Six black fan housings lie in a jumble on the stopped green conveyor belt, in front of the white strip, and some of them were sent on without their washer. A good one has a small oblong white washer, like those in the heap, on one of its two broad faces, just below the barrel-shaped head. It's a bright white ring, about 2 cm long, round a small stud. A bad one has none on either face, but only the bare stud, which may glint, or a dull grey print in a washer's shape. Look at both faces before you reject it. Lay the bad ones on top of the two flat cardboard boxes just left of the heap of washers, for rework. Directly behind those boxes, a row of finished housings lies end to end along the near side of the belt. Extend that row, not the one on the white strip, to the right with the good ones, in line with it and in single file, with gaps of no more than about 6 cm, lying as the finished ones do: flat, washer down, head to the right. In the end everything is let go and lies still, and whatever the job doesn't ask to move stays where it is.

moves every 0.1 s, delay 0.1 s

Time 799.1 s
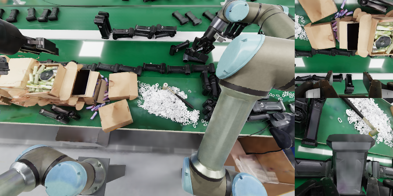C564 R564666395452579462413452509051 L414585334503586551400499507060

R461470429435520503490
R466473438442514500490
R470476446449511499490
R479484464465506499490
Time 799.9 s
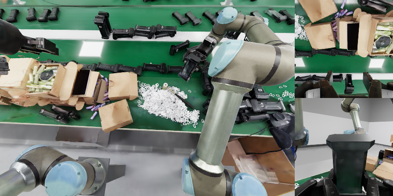C564 R546652362434514426425495566051 L414585334503586551400499507060

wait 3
R494499500503497499490
R487500500506494497490
R471502499514487492490
R459502498519483488490
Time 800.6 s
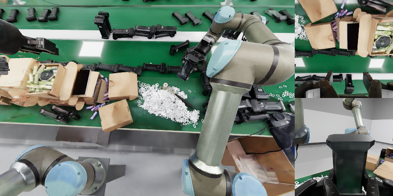C564 R543652362438519424422494562051 L414585334503586551400499507060

R441503497528476483490
R432504497534474481490
R424505498540473480490
R424504499542475482490
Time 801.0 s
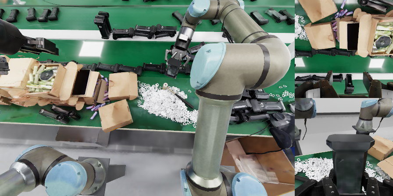C564 R522654361468556424407495535051 L414585334503586551400499507060

R422504499543478485490
R422503499545480487490
R421503500546484492490
R421502500547485495490
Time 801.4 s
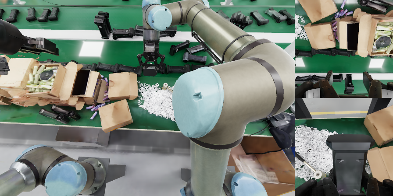C564 R495656361499592462400502507051 L414585334503586551400499507060

R425505500544489501490
R430508500541491503490
R446519500532494506490
R456527499525495505490
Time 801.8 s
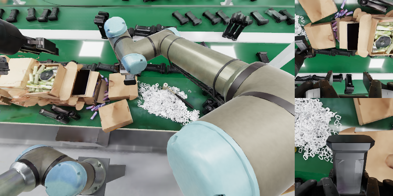C564 R468659362501599515400502495051 L414585334503586551400499507060

R476536499513498504490
R486540499507499502490
R498535500
R499529499
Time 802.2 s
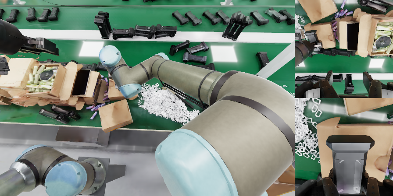C564 R459671362496595532400498492051 L414585334503586551400499507060

R500517499
R500511499
R500504499
R500503499
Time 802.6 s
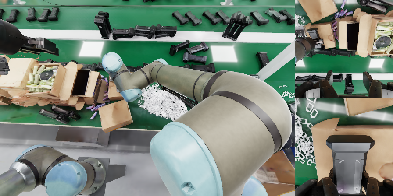C564 R459677362495594533400498492051 L414585334503586551400499507060

hold
hold
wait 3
R500500500500500500514
R500499500500500500509
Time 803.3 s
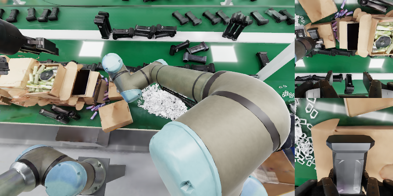C564 R459677362496594533400498491051 L414585334503586551400499507060

R500497499500500500509
R500495498500500500507
R500484496
R501474495
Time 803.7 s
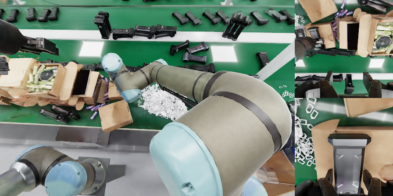C564 R459676361496594533400498491059 L414585334503586551400499507060

R507464499500502500500
R512460504500505500500
R527467515500510500500
R538475523499515500500
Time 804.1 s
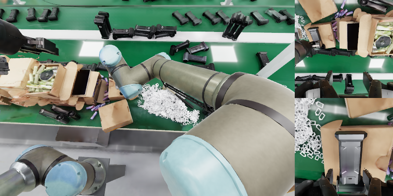C564 R462665361497595532400499495059 L414585334503586551400499507060

R554494535499520500500
R561505541499523500500
R568515546499525500500
R569518545499526500500
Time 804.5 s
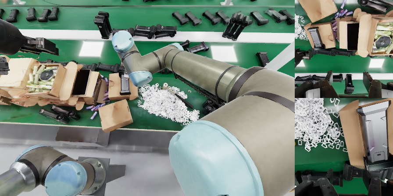C564 R481663373505595531402499519059 L414585334503586551400499507060

R569518546499526499500
R569518545499526499500
R569517546499524499500
R569515545500524500500
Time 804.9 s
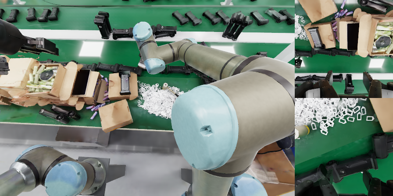C564 R506670389515595526413500549059 L414585334503586551400499507060

R569513546500522499500
R569511546501521499500
R570508546501519498500
R570507546501518499500
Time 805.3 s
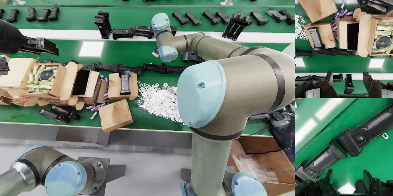C564 R530675405523595521429501571059 L414585334503586551400499507060

R571505546501517499500
R571506546501517499500
R570506545501517498500
R569506546501517498500
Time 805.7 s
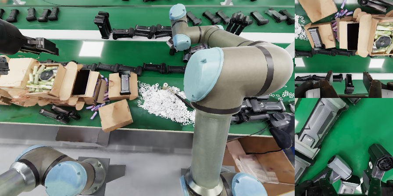C564 R556677422529594517446501584059 L414585334503586551400499507060

R561505540501514499500
R553505534501513499500
R536503523500509499500
R525502516500506499500
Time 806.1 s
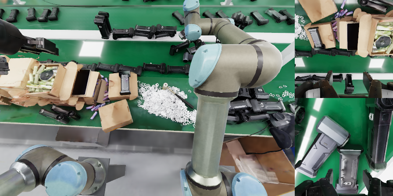C564 R576679436533594513462501592059 L414585334503586551400499507060

R511501507
R506501503
hold
hold
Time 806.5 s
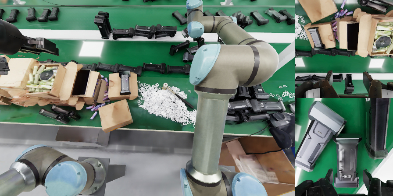C564 R581679438534593512465501594059 L414585334503586551400499507060

hold
R504506501500500500512
R506512502501500500512
R511525504501500501511
R514535504
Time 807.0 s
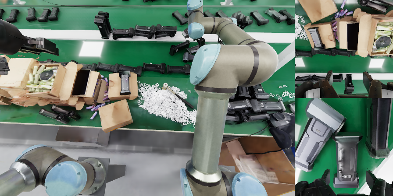C564 R582682439534593512465500594070 L414585334503586551400499507060

R514538504
R512534503
R507522502
R504514501
